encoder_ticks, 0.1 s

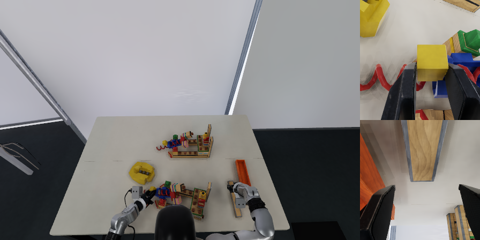R joints -45 -87 46 11 -84 -46 2, 307 -319 53, 49 1 -87, 0 100 1, 56. L joints -2 45 3 -29 -84 41 12, 289 123 79, 75 -49 -45, -24 -83 50, 24. Camera -64 -9 1015, 67 -3 -74, -4 -100 0
1538,1053,2571,2176,1091,1520,2073,56,2024,2565,2086,1723,1097,2518,2190,24

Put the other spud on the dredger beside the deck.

1528,1082,2580,2209,1065,1523,2061,56,2024,2565,2086,1723,1097,2518,2190,9
